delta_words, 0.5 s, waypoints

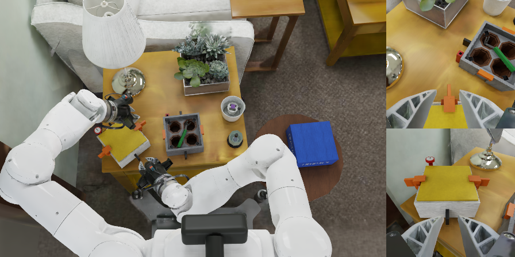R -192 1290 349, -51 58 63, 78 0 63, 26. L -235 1237 524, 39 86 32, 63 0 -78, 30. Camera 1423, -1 94 35, 100 1 0

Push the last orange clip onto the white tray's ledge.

R left 2 up 1 near 1 tipaway 0 close 1 L right 2 up 1 tipaway 0 open 1
